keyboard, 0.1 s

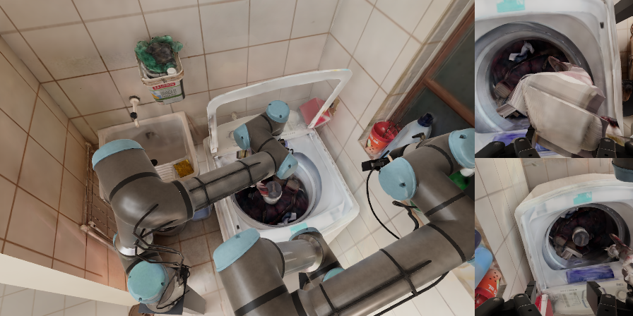R 426 652 412, -5 90 43, -99 -1 -11, 62. L 114 869 609, -5 99 14, -98 -3 -19, 61. Camera 1737, 0 83 56, 100 0 0

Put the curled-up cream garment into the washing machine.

L> a1 f23 w9 x38
